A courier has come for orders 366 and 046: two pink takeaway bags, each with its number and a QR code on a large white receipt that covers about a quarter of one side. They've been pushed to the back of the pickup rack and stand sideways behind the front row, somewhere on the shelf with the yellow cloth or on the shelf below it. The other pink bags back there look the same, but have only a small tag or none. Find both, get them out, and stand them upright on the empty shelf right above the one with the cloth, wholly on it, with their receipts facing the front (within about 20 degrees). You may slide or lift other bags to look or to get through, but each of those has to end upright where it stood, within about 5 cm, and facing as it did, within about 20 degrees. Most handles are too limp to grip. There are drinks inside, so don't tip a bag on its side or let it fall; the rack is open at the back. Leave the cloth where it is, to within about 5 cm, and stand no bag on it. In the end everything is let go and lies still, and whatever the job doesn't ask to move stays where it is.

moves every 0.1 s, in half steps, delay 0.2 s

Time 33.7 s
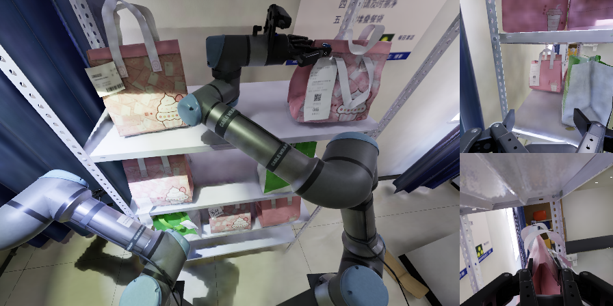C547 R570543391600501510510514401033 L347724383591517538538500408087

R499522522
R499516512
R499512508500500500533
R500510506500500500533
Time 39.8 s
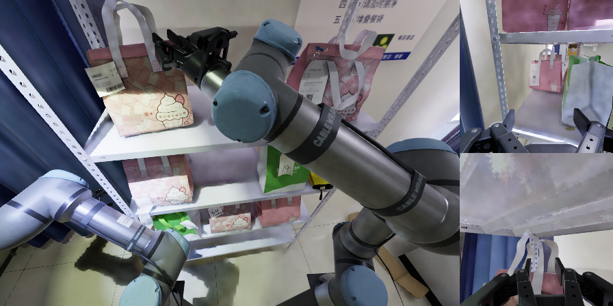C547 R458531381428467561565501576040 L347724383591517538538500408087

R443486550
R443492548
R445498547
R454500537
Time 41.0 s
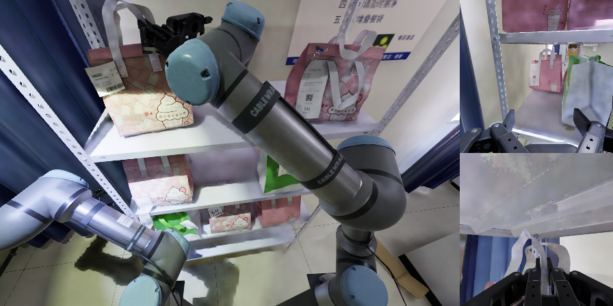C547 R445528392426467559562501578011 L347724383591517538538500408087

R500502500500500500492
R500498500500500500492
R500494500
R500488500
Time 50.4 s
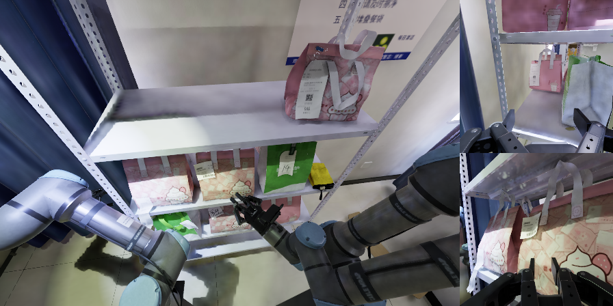C547 R504671344429494570570509571028 L347724383591517538538500408087

R512702505477498480540
R526688534483498481535
R540678557489498483520
R561660580495498484507
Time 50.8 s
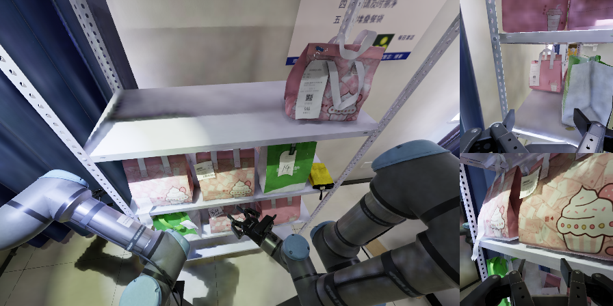C547 R504695343428507569569511571069 L347724383591517538538500408087

R578648597501498486507
R590626598507498488500
R596608594511498489500
R591586580512498493500
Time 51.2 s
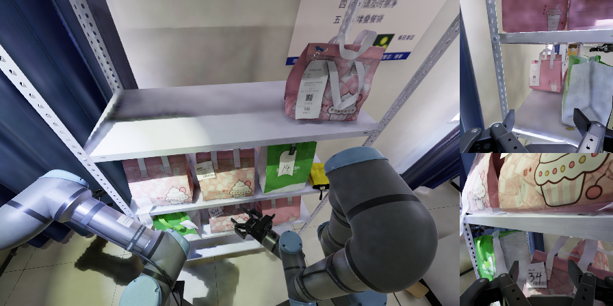C547 R511714353428513568569508572076 L347724383591517538538500408087

R584568568514498493500
R565550548512498497500
R550536535510500497500
R533522522506500498500
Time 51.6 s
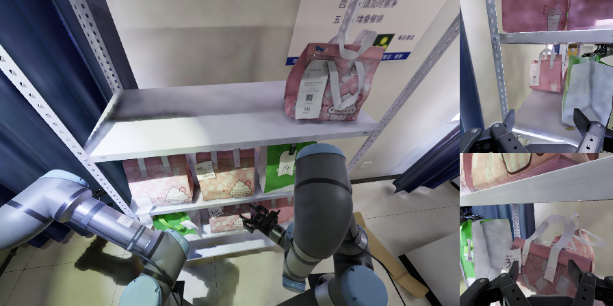C547 R522724362428512568569502573076 L347724383591517538538500408087

R519512513
R510506507
R504502502
hold
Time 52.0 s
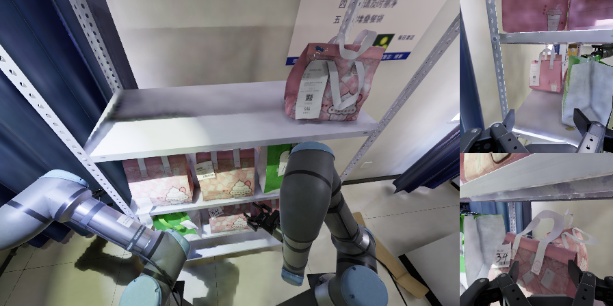C547 R525727365428510568569500573076 L347724383591517538538500408087

hold
hold
R500502502500502500512
R500502504500504500512
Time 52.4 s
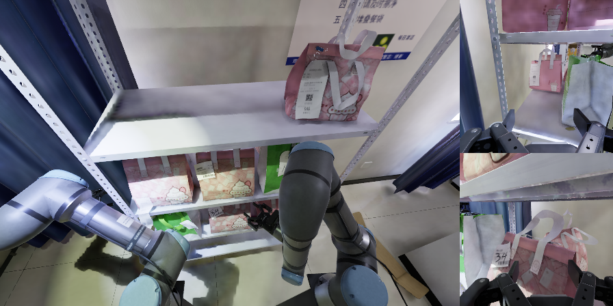C547 R526727365428510568569500573076 L347724383591517538538500408087

R497502510500512500512
R495502516502518500512
R493504522502524502500
R492504526502528502500
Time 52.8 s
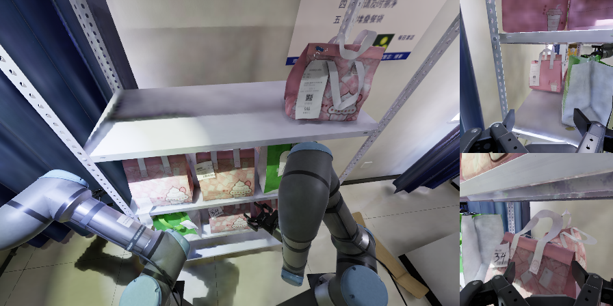C547 R525727366430510570571500571088 L347724383591517538538500408087

R492504530502532502500
R492504530504536502500
R492506532504536502500
R492506532504538502500
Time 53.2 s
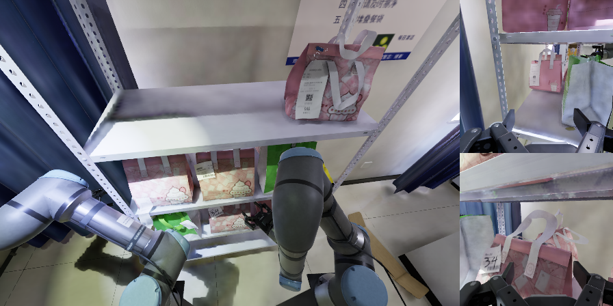C547 R525728369439509578579500562088 L347724383591517538538500408087

R490506531502534502500
R490506533502530502500
R487506545502524502500
R482506557504520502500
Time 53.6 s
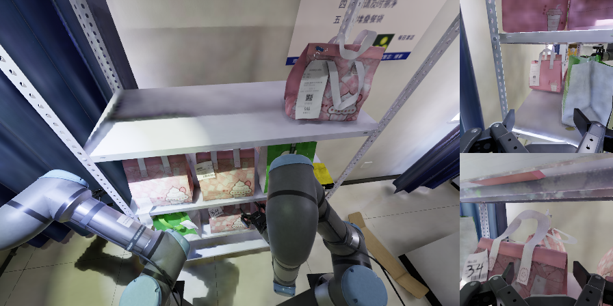C547 R523728373451507587587500549088 L347724383591517538538500408087

R480506561504514502500
R480504559504512500500
R475504543502506500500
R470502526
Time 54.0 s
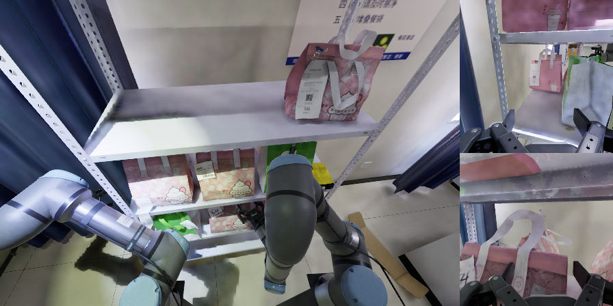C547 R521729379458506591591500542088 L347724383591517538538500408087

R467502510
R464500500500498500500
R462500496
R460500491500496500500
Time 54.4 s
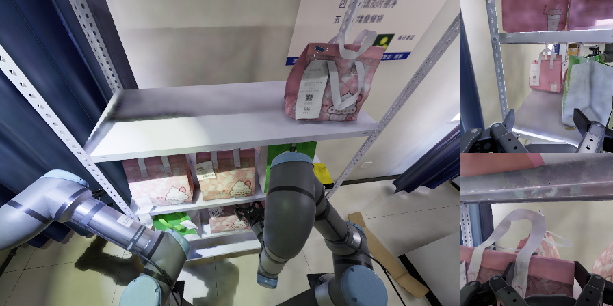C547 R518729382459505591591500541088 L347724383591517538538500408087

R462500492
R466498492
R476498494
R484498495
